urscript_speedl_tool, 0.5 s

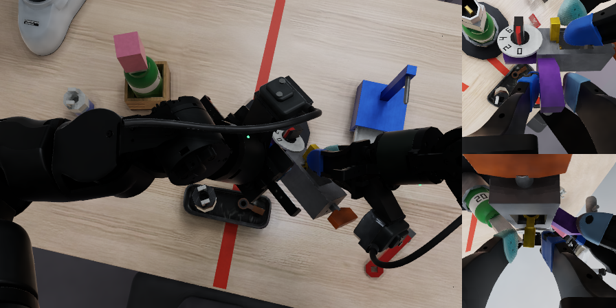R 109 570 107, -70 67 23, -71 -65 -26, 24. L 50 558 99, 45 89 1, 56 -28 -78, 18. Camera 821, 0 98 19, 100 0 0

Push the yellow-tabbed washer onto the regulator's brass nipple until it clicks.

speedl(in_tool([0.001, -0.003, -0.054, 0.01, -0.01, 0.00]), a=5) # right
rq_move(188) # right
speedl(in_tool([0.000, 0.000, 0.000, 0.00, 0.00, 0.00]), a=5) # left
rq_move(255) # left
